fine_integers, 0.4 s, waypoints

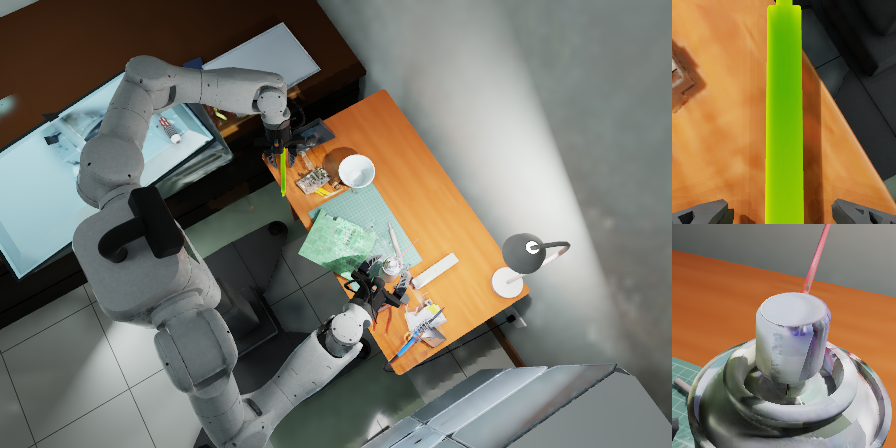R 464 -206 90, 85 38 -38, 41 -91 0, 78. L 371 247 17, -19 -36 -91, -88 48 0, 35. Camera 193 -372 1393, 15 26 -95, 86 -51 0
46412,-20552,8983,-23749,-5125,-16021,7758,37067,24664,1653,14144,-23823,3033,3545

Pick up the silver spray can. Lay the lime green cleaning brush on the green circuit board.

46427,-20536,8920,-23748,-4946,-16002,3681,36891,24603,1372,14270,-23708,2941,0
